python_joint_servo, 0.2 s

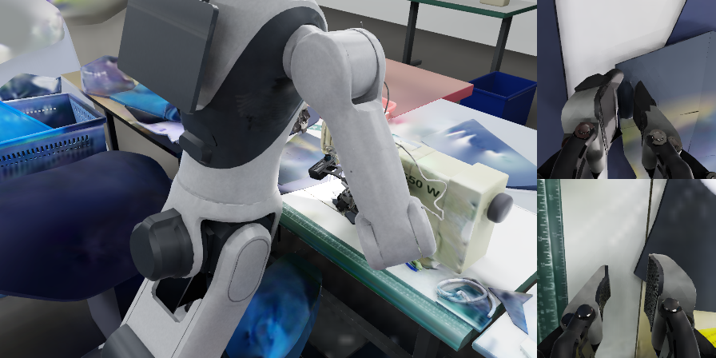R joints -86 -52 49 -116 -90 -42 45, 261 -66 56, 21 46 -86, 96 5 26, 28. L joints 51 -66 -77 -54 55 1 -66, 519 385 45, 28 -5 -96, 13 -99 9, 8. Camera -574 -773 796, 54 67 -52, 78 -63 0
right.servo_j([-1.496, -0.902, 0.860, -2.020, -1.565, -0.724, 0.790])
right.gripper.move(0.028)
left.servo_j([0.891, -1.149, -1.344, -0.938, 0.959, 0.017, -1.152])
left.gripper.move(0.008)

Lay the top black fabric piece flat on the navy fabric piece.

left.servo_j([0.927, -1.130, -1.329, -0.971, 0.960, -0.024, -1.151])
left.gripper.move(0.000)
